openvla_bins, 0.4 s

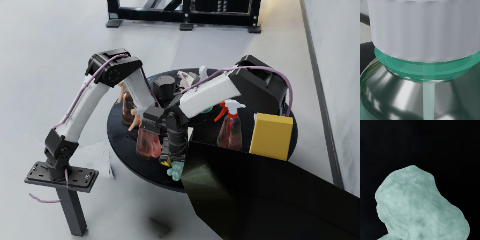R -2 137 1106, 3 65 76, 98 12 -14, 56. L 84 -104 1326, 82 -30 50, 57 52 -63, 61. Camera 838, 0 -77 -64

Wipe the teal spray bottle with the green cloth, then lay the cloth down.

138 77 105 133 121 122 105 127 113 115 125 129 125 151
